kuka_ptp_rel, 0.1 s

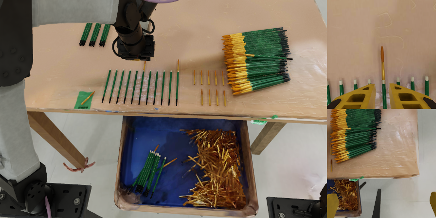R joints -13 77 97 -84 -6 -11, 270 -355 311, 46 0 -89, 0 -100 0, 94. L joints -28 115 83 -38 -9 -25, 413 123 59, 37 -2 -93, -2 -100 2, 14. Camera -85 2 561, 53 7 -84, 7 -100 -4

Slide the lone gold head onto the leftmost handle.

L: PTP_REL {A1 1.14, A2 -2.17, A3 -2.37, A4 -0.31, A5 0.99, A6 2.66}
L: GRIP(14.1)
